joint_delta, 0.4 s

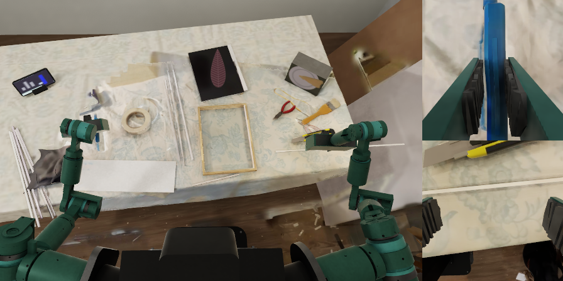R joints -77 62 116 -120 30 129 9, 432 -459 83, 22 0 -97, -4 -100 -1, 80. L joints 50 82 -87 -88 1 106 -26, 535 459 63, 40 8 -91, 20 -98 1, 16. Camera 2 -15 1155, 40 -1 -92, -1 -100 1

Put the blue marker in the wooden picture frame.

R504502496500497501502500 L495503507502498501498485
